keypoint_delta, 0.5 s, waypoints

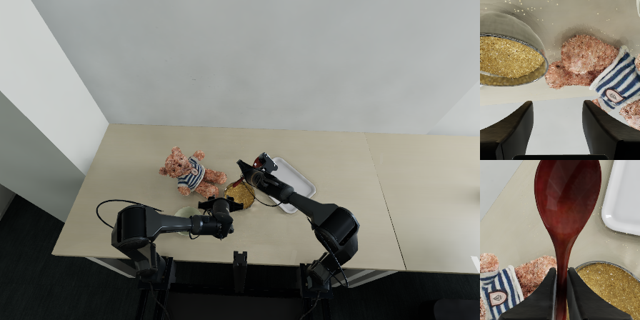R 36 881 523, -26 75 61, 66 60 -46, 9. L -71 901 422, -8 67 73, -99 -11 -1, 44. Camera 1050, 0 83 56, 100 -1 0

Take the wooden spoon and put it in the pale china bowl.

R499500501504504496493493504 L526500518564432559531496496
